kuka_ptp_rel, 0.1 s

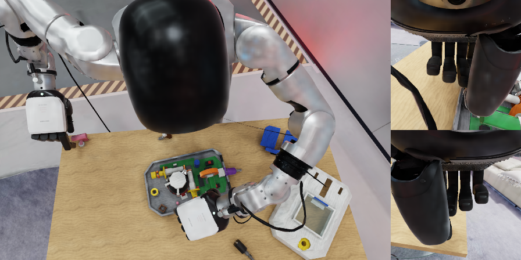R joints 50 -51 -12 4 -45 -8 -68, -13 -339 236, 0 0 -100, 100 9 0, 34, tips 5 90 209, -10 171 199, -14 78 131, -32 80 122, -51 87 115. L joints -93 52 -67 17 26 -30 -15, 221 8 203, -59 5 -81, -16 97 18, 16, tips -58 -102 196, -70 -161 185, -50 -79 119, -66 -79 108, -83 -84 96. Camera 295 -6 895, -39 5 -92, 13 99 0

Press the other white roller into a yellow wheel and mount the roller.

R: PTP_REL {A1 -1.83, A2 0.06, A3 0.88, A4 1.34, A5 -0.27, A6 -0.02, A7 0.13}
R: GRIP(40.5)
L: PTP_REL {A1 -0.04, A2 -0.05, A3 -0.01, A4 0.12, A5 -0.08, A6 -0.08, A7 -0.08}
L: GRIP(32.4)
L: SET_thumb({thumb_x 0.3, thumb_y 2.2, thumb_z -0.3})
L: SET_index({index_x -0.1, index_y -1.3, index_z 0.1})
